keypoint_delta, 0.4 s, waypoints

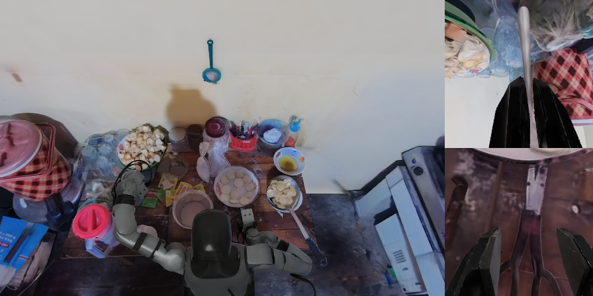R 105 1158 367, -15 75 64, 98 1 21, 47. L -407 989 494, -53 76 38, -59 -1 -80, 7. Camera 1190, 0 83 55, 100 -1 0

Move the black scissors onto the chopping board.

R502525502500491509491489510 L489559504503499506494499495
